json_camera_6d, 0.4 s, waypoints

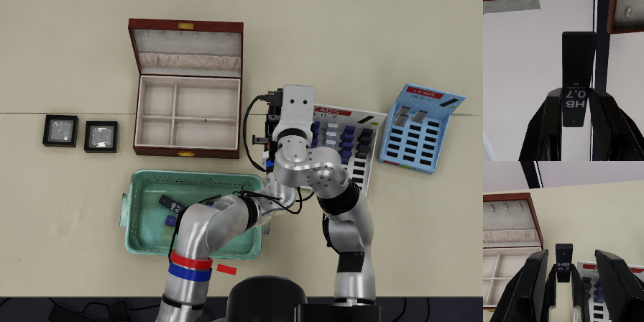R 81 -105 1126, 0 -69 73, 100 6 5, 38. L 71 -98 1208, 2 -95 32, -100 -4 -6, 19. Camera 1367, 0 -28 -96
{"right": {"position": [0.081, -0.105, 1.126], "rotation": [0.080, -0.723, -0.686, 0.997, 0.058, 0.054], "gripper": 0.038}, "left": {"position": [0.071, -0.098, 1.208], "rotation": [-0.073, 0.322, 0.944, -0.997, -0.043, -0.063], "gripper": 0.019}}

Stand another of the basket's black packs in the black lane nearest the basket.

{"right": {"position": [0.085, -0.114, 1.144], "rotation": [0.068, -0.747, -0.661, 0.997, 0.070, 0.023], "gripper": 0.038}, "left": {"position": [0.082, -0.114, 1.191], "rotation": [-0.051, 0.194, 0.980, -0.997, -0.069, -0.038], "gripper": 0.006}}
